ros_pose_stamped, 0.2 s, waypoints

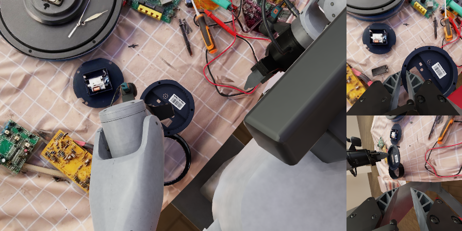R 118 -149 183, 11 63 -76, -14 -75 -64, 26. L 245 39 95, 18 -20 -96, -52 -85 8, 10. Camera 87 112 1139, 11 -11 -99, -73 -68 0
right_pose: {position: {x: 0.1180, y: -0.1491, z: 0.1833}, orientation: {x: -0.936, y: 0.083, z: -0.029, w: 0.342}}
right_gripper: {position: 0.0261}
left_pose: {position: {x: 0.2448, y: 0.0387, z: 0.0953}, orientation: {x: 0.955, y: -0.263, z: 0.114, w: 0.074}}
left_gripper: {position: 0.0098}

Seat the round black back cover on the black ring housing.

right_pose: {position: {x: 0.1179, y: -0.1490, z: 0.1832}, orientation: {x: -0.936, y: 0.082, z: -0.029, w: 0.342}}
right_gripper: {position: 0.0257}
left_pose: {position: {x: 0.1845, y: 0.0903, z: 0.0913}, orientation: {x: 0.926, y: -0.344, z: 0.115, w: 0.107}}
left_gripper: {position: 0.0000}
